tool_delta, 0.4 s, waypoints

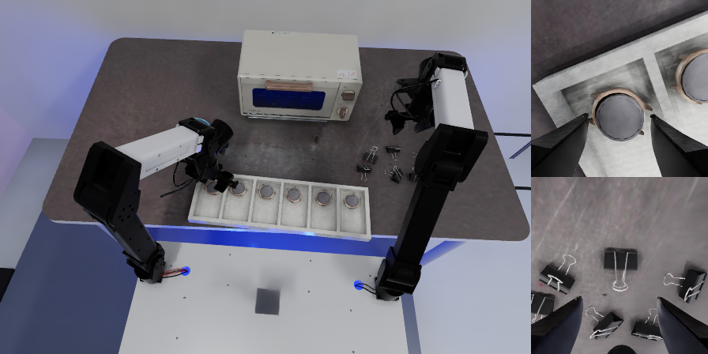R 426 752 581, 0 100 1, 99 0 10, 58. L -141 819 432, 0 100 1, 87 0 -49, 49. Camera 857, 1 87 49, 100 -2 0

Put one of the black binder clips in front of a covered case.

R500500500500500500501 L496474459498508511501
